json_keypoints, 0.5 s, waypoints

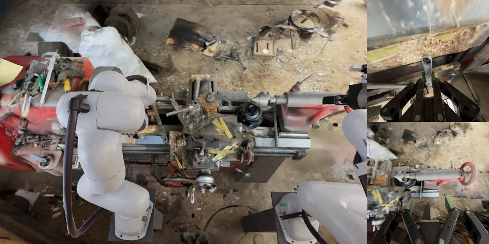R 353 -436 404, 51 -1 -86, 1 -100 2, 88. L 482 414 28, 55 21 -80, 0 97 25, 20. Camera -117 126 1129, 45 3 -89, 3 -100 -2
{"right": {"points": [291.8, -434.7, 507.9, 352.1, -382.1, 403.5, 352.9, -489.7, 405.2]}, "left": {"points": [415.1, 388.2, 124.9, 481.5, 433.3, 33.4, 481.7, 394.5, 23.2]}}

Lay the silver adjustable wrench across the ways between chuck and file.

{"left": {"points": [415.4, 388.3, 123.8, 481.4, 422.9, 29.3, 481.6, 403.6, 24.4]}}
